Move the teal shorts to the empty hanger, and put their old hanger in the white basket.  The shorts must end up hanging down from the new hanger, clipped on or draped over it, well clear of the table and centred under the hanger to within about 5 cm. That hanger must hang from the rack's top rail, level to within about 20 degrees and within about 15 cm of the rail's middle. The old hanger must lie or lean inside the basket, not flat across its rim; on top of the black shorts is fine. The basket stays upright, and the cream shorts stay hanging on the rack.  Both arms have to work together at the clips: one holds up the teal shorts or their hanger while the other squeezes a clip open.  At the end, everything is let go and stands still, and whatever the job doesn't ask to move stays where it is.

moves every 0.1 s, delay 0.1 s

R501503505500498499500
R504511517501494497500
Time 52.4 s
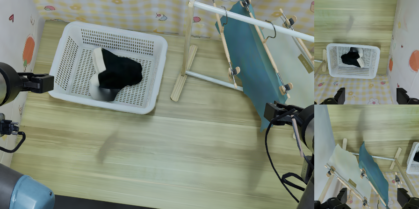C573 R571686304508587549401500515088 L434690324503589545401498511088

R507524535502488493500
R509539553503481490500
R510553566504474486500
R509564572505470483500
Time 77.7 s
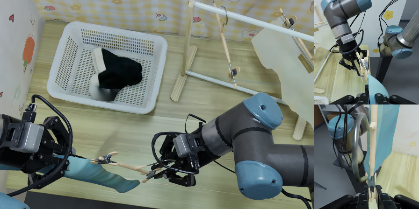C573 R500734278435570473471510595020 L466684277562577487483498402007

R501499500500500500526
R500499500500500500511
R504495502
R508491504
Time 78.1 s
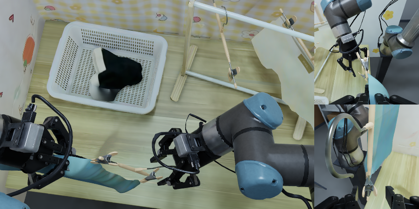C573 R501734278435570472471510595052 L466684277562577487483498402007

R511487505
R514485506
R515484506
R513486506
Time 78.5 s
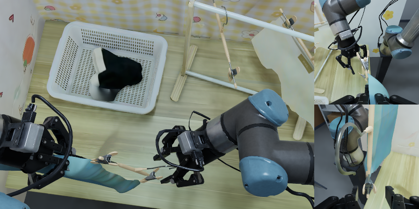C573 R503731280435570472471510595052 L466684277562577487483498402007

R510490504
R506493503
R503497501
R501498501
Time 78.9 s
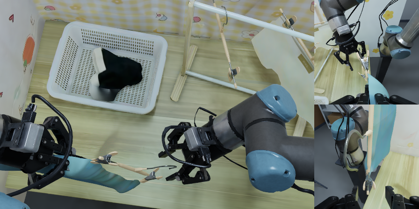C573 R506728281435570472471510595052 L466684277562577487483498402007

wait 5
R509485502502502496500
R527448504505507487500
R546412500508513478500
R550401495509515475500
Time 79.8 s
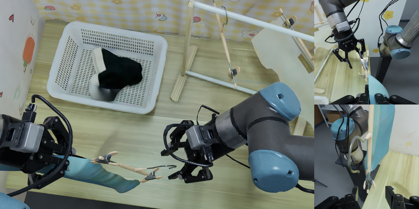C573 R508724281437573475473510596052 L466684277562577487483498402006

R541420493507512480500
R527446492505509487500
R515470494503505493500
R507485496502503496500
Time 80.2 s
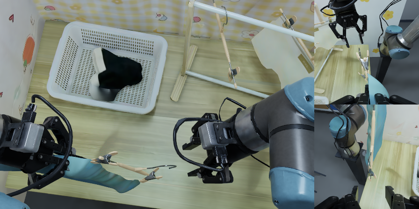C573 R518704280448584485484507598052 L466684277562577487483498402006

R503493498
R502497499
R501498499
hold
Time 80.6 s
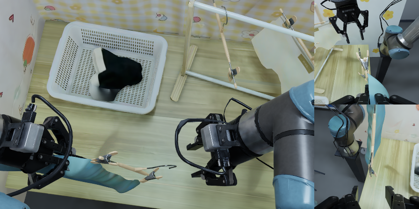C573 R519701280450586487486507599052 L466684277562577487483498402006

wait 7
R490493502500501502500
R466472506501504507500
R435443506502507514500
R408415502501509520500
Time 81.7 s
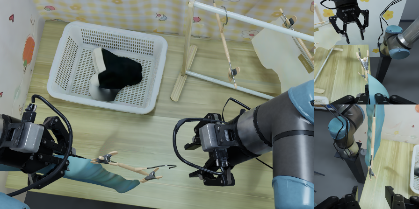C573 R516699280448585488487506599052 L466684277562577487483498402006

R421425500501508517500
R418418492499507519500
R433430488498505516500
R451448489498503512500
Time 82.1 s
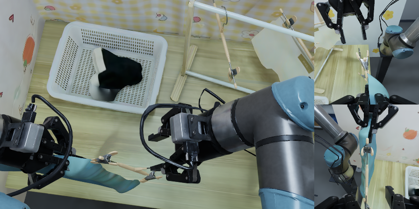C573 R497681281436576493493504600052 L466684277562577487483498402006

R469466492499502508500
R483481495500501504500
R492490497
R496495499
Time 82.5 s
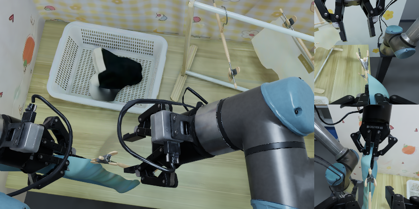C573 R488672279430571493495504600052 L466684277562577487483498402006

R498497499
R499498500
hold
hold
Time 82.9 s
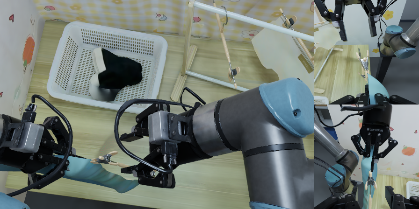C573 R487671279429571494495504600052 L466684277562577487483498402006

hold
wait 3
R497505500499499500490
R492509499500499500490
R488513499499499500490
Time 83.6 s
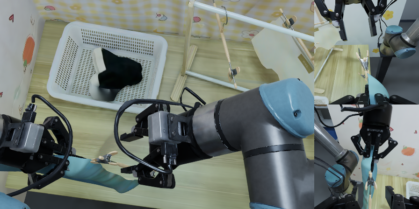C573 R487671279429571494495504600052 L466684277562577487483498402006

R485516499
R483518499
R483518499
R484517499
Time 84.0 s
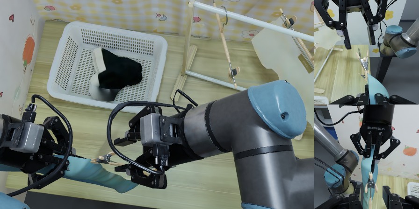C573 R484674278430571493494504600042 L466684277562577487483498402006

R486515499
R490511499
R493508499
R496505500500500501460
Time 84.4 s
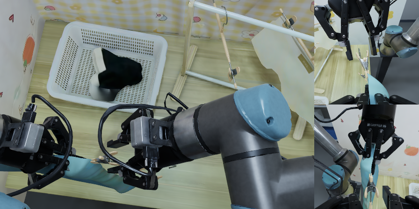C573 R480677278430571493494504600042 L466684277562577487483498402006

R497503500500500501460
R498502500500500501460
hold
R499501500500500500472
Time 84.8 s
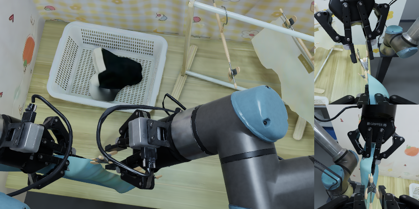C573 R480678278429570493494504600022 L466684277562577487483498402006

R500500499500500500485
R505496500500500500485
R509492501500500500485
R514488501
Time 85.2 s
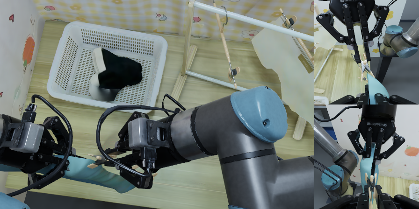C573 R480678278429570493494504600015 L466684277562577487483498402006

R517485502
R518484502
R519483502
R517485502
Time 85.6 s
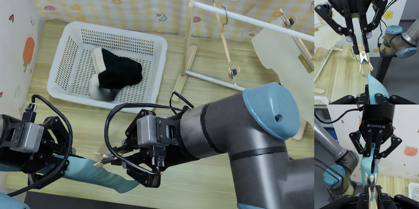C573 R483675278429570493494504600015 L466684277562577487483498402006

R513489502
R508492501
R505495501
R503497500
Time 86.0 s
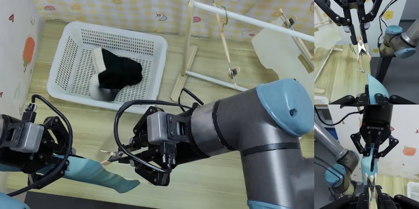C573 R486672279429570493494504600015 L466684277562577487483498402006

R502498500
hold
hold
hold
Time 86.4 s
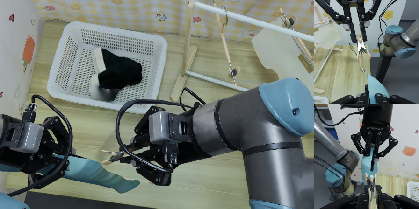C573 R487672279429570493494504600015 L466684277562577487483498402006

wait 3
R499502504500499499490
R496506516501497497490
R491514534502495495490
R484524556503492492490
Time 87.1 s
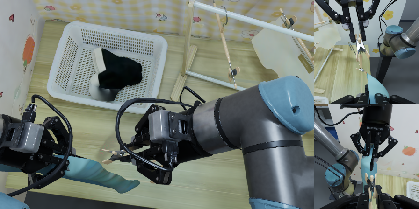C573 R487672280430571493493504600015 L466684277562577487483498402006

R476538578504490489490
R465554596505488486490
R454572610506486484490
R460562588505489487490
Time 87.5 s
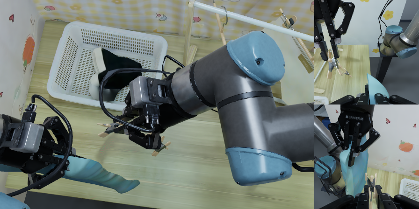C573 R482680297437577490486502599015 L466684277562577487483498402006

R451576591506488486490
R442591591507487486490
R452576572506489489490
R442591574507489488490
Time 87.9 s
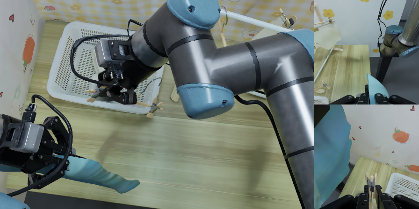C573 R471697319447584488476499597015 L466684277562577487483498402006

R437602570508488488490
R448583554506491490490
R444592551506491490490
R446592544506491491490
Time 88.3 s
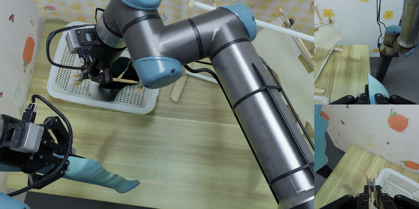C573 R458718336457589488467497594015 L466684277562577487483498402006

R449588538506492492490
R458574529505493493490
R471552519504495495490
R482532511502497497490
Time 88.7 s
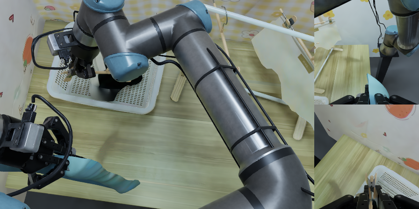C573 R447738346464593490461495592015 L466684277562577487483498402006

R490518505
R494509502
R497505501
R498503500
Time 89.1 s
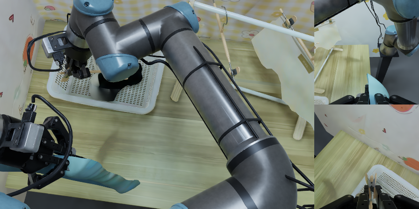C573 R444744348466594490459494591015 L466684277562577487483498402006

R499502500
hold
hold
hold
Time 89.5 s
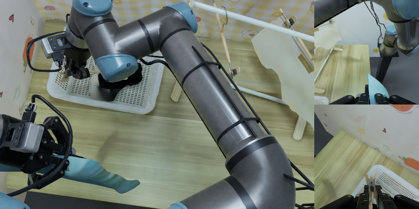C573 R443744348466594490459494591015 L466684277562577487483498402006

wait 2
R499504502500501498490
R497517507501502493490
R493536514503504485490
R490556521506506477490
R486572526510508469490
R483581529513510465490
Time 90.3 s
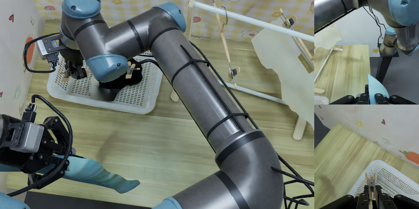C573 R442752351476597493461497592015 L466684277562577487483498402006

R481582530517510464490
R480576527519510466490
R481564523518508470490
R484548516515506477490
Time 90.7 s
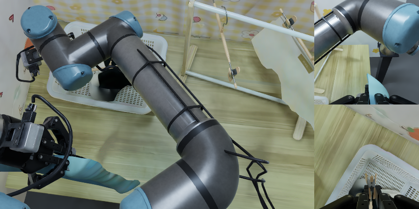C573 R438771358505600506467496594015 L466684277562577487483498402006

R489531510511504485490
R494518506507502491490
R497509503504501496490
R499505501
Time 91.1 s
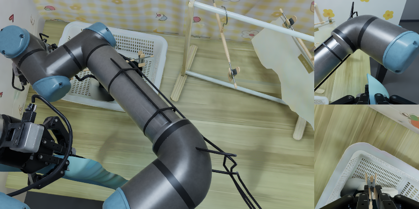C573 R435780361520597515470491595015 L466684277562577487483498402006

R499502501
hold
hold
hold
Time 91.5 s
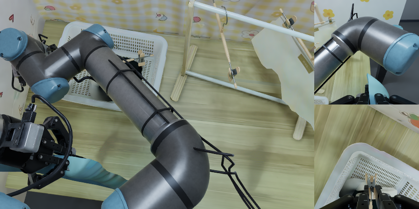C573 R434781361521596516470490595015 L466684277562577487483498402006

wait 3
R501506499
R503511498
R503512498
R501516498
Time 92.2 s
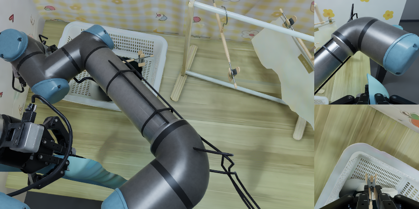C573 R434782361521596517470490595015 L466684277562577487483498402006

R499518498499499500490
R498521498
R497523498499498499490
R496524498500497500490
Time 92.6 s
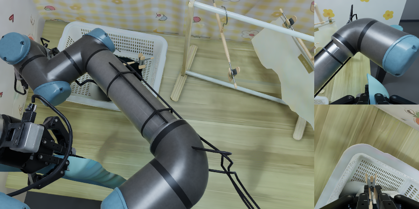C573 R434786361521596516470491595015 L466684277562577487483498402006

R495524498
R495524498
R496520498
R497515498
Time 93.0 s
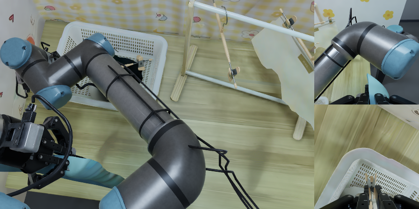C573 R433791360521596517468491594015 L466684277562577487483498402006

R498510499
R499506499500499499521
R500503499500499499521
R500502499500499499521
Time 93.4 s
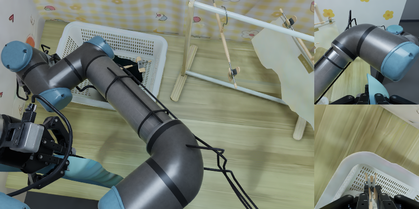C573 R433794360521596517468491594015 L466684277562577487483498402006

R500500500500499500521
R500494500500500500523
R500488500500500500510
R500482500500500500510
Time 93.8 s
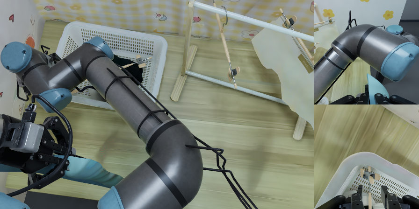C573 R433794360521596517467491594036 L466684277562577487483498402006

R500476500500500500510
R500472501
R500471500
R500471500
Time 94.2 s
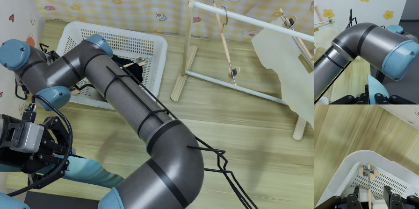C573 R433790360522596517467491594046 L466684277562577487483498402006

R500474500
R499480501
R499486501
R499490501
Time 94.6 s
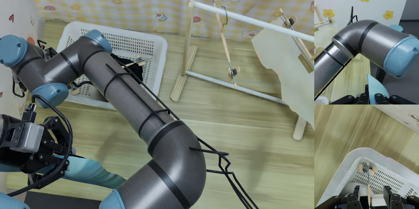C573 R433785360522596517467491594046 L466684277562577487483498402006

R500493501
R500494500
R500495500
R500497500
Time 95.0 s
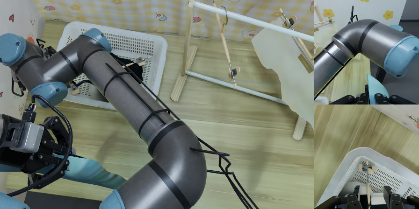C573 R433784360521596517467491594046 L466684277562577487483498402006

hold
hold
hold
hold
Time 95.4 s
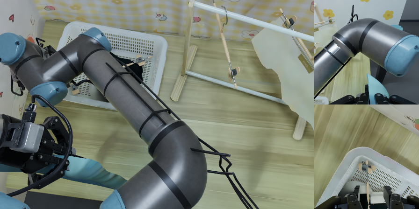C573 R433783360521596517467491594046 L466684277562577487483498402006

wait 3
R502497502
R509487506499497501500
R521471513499494501500
R535450520498490502500
R550430526498486502500
R565413530499482503500
R579400530499479503500
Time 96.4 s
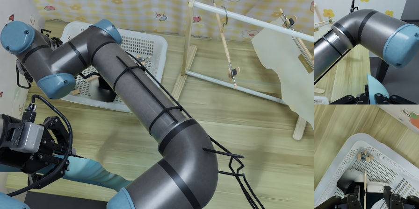C573 R440773364519597517460492591046 L466684277562577487483498402006

R565419522500483502500
R573413520500481502500
R581408515501480502500
R594398511502477501500
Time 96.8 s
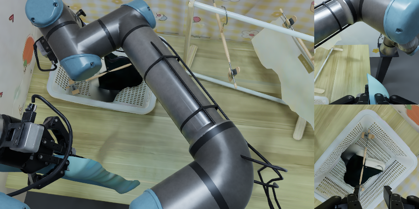C573 R457752370514597519447491584046 L466684277562577487483498402006

R577418506501481501500
R582416501502480500500
R584417494503479500500
R589415489504477499500
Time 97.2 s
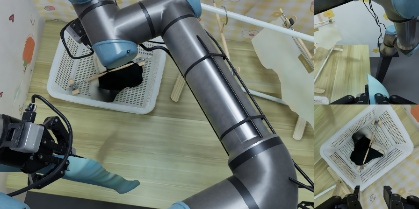C573 R477730372509597522433489574046 L466684277562577487483498402006

R590416483505477499500
R584422480505478498500
R574433478505480498500
R560446479504484498500
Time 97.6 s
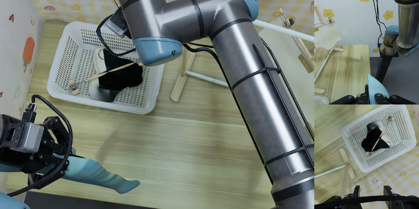C573 R498710369505596527421487560046 L466684277562577487483498402006

R544462483503488498500
R529476488502492499500
R517486493501495499500
R509493496
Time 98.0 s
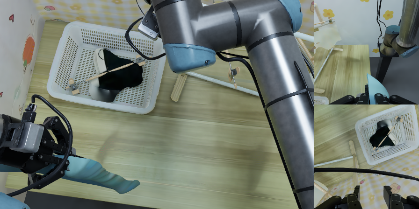C573 R509700364503595530414487550046 L466684277562577487483498402006

R504496498
R502498499
hold
hold
